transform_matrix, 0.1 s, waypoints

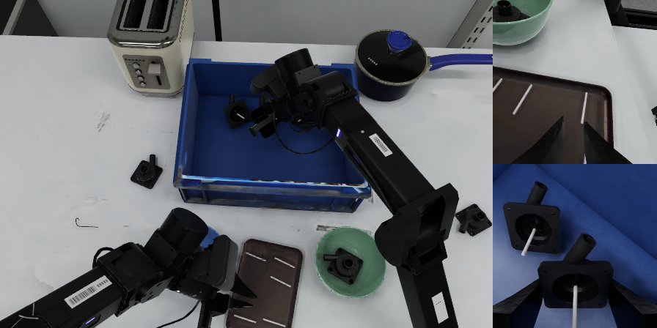R 520 -5 52, 38 37 -85, 65 -76 -4, 53. L 130 34 73, -20 -78 -60, -98 10 19, 15. Camera 41 32 776, 44 1 -90, 3 -100 0
right matrix: 0.661 0.646 0.382 0.520 0.534 -0.763 0.365 -0.005 0.527 -0.038 -0.849 0.052; gripper: 0.053
left matrix: 0.089 -0.976 -0.196 0.130 -0.621 0.099 -0.778 0.034 0.779 0.191 -0.597 0.073; gripper: 0.015

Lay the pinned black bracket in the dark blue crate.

right matrix: 0.699 0.591 0.403 0.531 0.511 -0.807 0.298 -0.002 0.501 -0.002 -0.865 0.032; gripper: 0.013
left matrix: -0.048 -0.980 -0.195 0.121 -0.694 0.174 -0.699 0.031 0.719 0.102 -0.688 0.061; gripper: 0.014
